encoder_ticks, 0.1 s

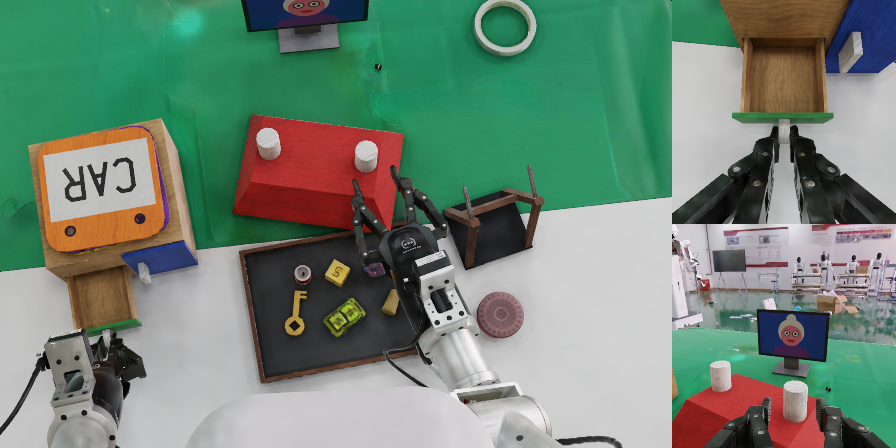R joints 21 17 -139 57 62 30 58, 502 -93 116, 92 24 -31, 25 -97 -2, 48. L joints 5 -25 100 -103 -4 47 -119, 333 286 60, 53 6 -85, 11 -99 0, 10. Camera 139 1 1314, 25 -3 -97, -11 -99 0
2284,2239,471,2697,2748,2394,2713,48,2099,1758,3184,872,2000,2588,693,10

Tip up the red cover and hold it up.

2290,2215,484,2674,2755,2393,2700,50,2100,1758,3184,872,2000,2587,693,0
